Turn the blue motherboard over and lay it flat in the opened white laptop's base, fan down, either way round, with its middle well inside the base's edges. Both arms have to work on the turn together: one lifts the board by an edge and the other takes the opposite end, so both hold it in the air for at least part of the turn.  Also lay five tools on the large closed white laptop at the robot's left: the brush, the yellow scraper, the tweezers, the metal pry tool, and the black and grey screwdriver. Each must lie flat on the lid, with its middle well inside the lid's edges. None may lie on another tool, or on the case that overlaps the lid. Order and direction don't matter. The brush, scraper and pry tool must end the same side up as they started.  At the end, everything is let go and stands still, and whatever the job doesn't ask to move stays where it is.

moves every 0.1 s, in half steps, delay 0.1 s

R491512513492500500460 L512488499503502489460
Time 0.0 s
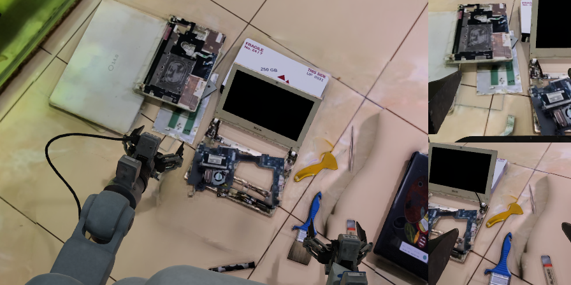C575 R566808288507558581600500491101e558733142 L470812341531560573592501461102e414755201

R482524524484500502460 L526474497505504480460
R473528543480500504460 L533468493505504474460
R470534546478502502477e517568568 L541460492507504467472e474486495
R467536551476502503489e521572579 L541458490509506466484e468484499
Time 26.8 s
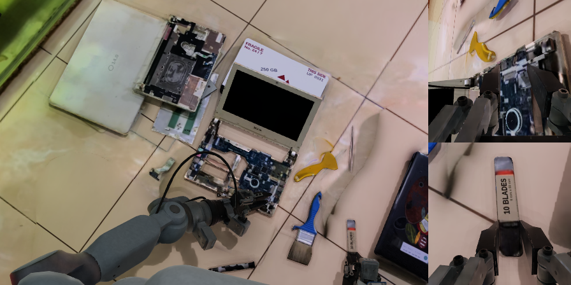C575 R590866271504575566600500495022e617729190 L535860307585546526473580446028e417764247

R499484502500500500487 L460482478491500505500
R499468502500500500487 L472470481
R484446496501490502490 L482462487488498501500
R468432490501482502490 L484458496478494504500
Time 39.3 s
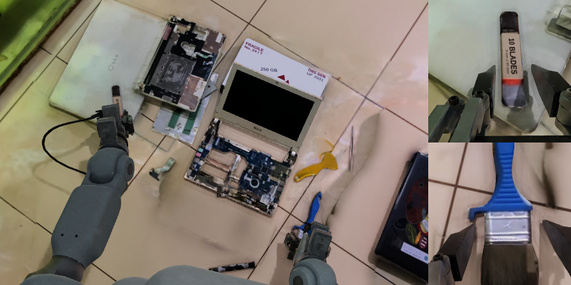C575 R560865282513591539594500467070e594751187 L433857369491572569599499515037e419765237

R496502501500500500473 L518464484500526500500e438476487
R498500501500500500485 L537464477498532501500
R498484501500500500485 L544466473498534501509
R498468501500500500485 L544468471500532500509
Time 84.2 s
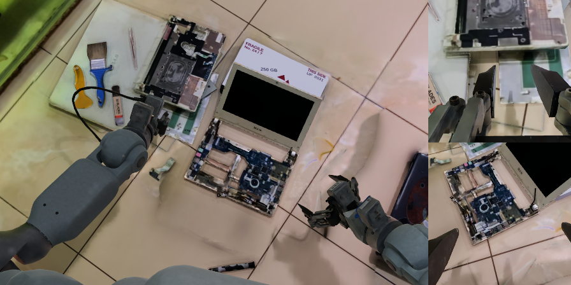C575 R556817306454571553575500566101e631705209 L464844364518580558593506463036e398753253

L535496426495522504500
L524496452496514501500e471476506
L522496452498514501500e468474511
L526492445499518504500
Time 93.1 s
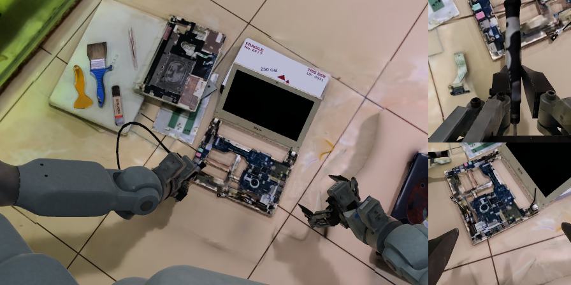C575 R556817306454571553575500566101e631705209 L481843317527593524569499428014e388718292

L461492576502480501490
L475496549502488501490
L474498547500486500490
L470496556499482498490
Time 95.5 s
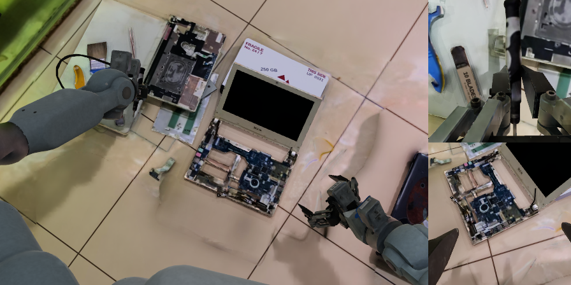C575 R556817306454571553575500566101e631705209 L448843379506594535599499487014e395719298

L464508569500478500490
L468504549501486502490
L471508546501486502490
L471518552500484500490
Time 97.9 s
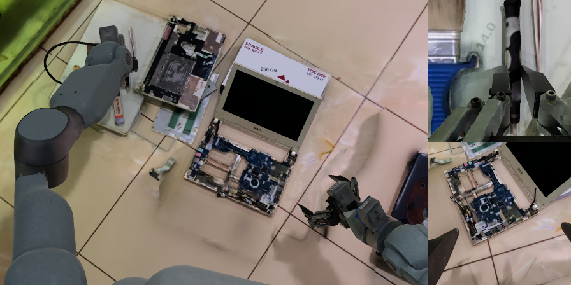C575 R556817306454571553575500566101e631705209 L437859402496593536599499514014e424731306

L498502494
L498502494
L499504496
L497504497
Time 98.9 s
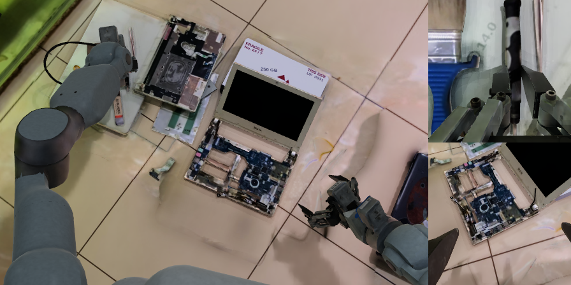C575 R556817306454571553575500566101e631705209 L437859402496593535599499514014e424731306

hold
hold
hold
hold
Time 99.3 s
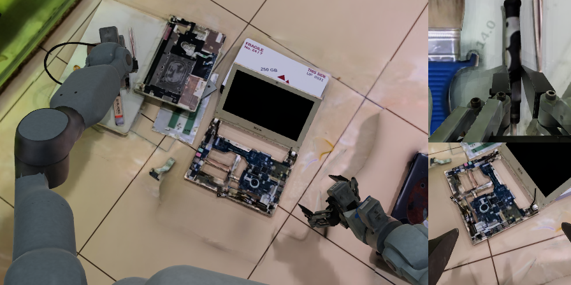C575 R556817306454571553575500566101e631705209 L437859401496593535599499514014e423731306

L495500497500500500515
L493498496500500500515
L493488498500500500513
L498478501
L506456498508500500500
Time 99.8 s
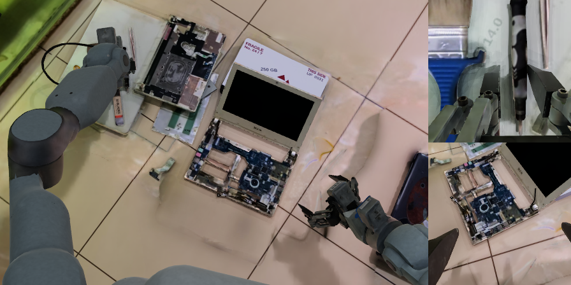C575 R556817306454571553575500566101e631705209 L435858400496594535599499514027e419730305

L511438495517500501500
L521428471523500502540
L536426450525502501540
L539428435525506499540
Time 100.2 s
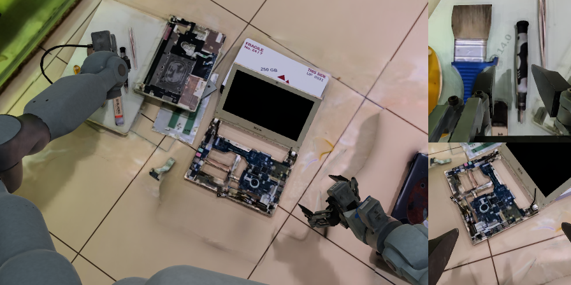C575 R556817306454571553575500566101e631705209 L432847400491589545599501517037e405725301

L539428435525506501540
L531432429526504503533
L532436424525502501521
L523454435517502501508e464496462
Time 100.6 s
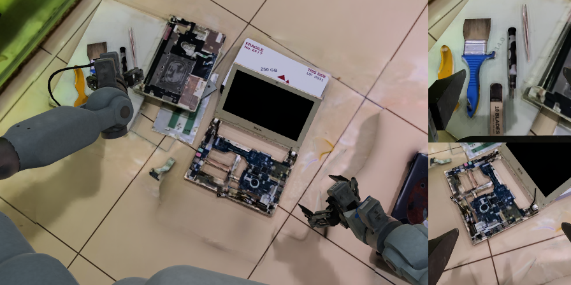C575 R556817306454571553575500566101e631705209 L436830387489576564599501516097e389720292

L521470450511502501500e477502471
L512484478506500498500
L506496492
hold
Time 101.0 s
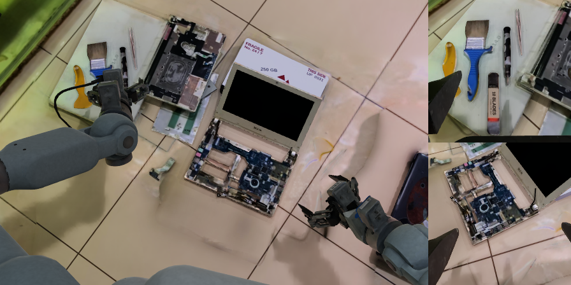C575 R556817306454571553575500566101e631705209 L439825379489571570599500515101e384719287

hold
hold
hold
hold
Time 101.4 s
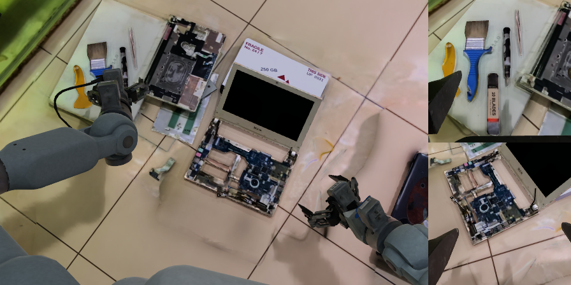C575 R556817306454571553575500566101e631705209 L439825379490571570599500515101e384719287

hold
hold
hold
hold
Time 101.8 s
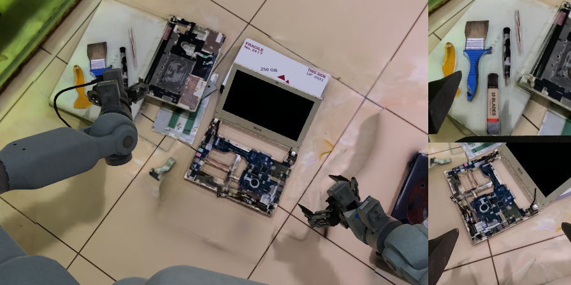C575 R556817306454571553575500566101e631705209 L439825379490571570599500515101e384719287

hold
hold
hold
hold
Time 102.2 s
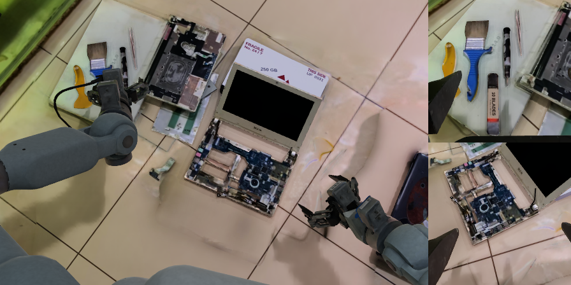C575 R556817306454571553575500566101e631705209 L439825380490571570599500515101e384719287

done
